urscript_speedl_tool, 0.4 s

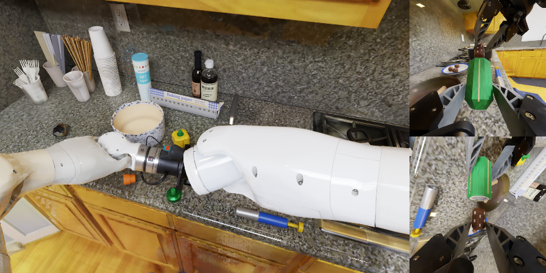R 101 509 392, 26 76 59, -28 -53 80, 26. L 23 579 409, 97 20 -11, -13 7 -99, 46. Camera 668, 0 72 69, 100 0 0

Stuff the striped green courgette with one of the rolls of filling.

speedl(in_tool([0.003, -0.001, 0.002, 0.00, 0.00, 0.00]), a=5) # right
rq_move(255) # right
speedl(in_tool([0.000, 0.000, 0.000, 0.00, 0.00, 0.00]), a=5) # left
rq_move(252) # left
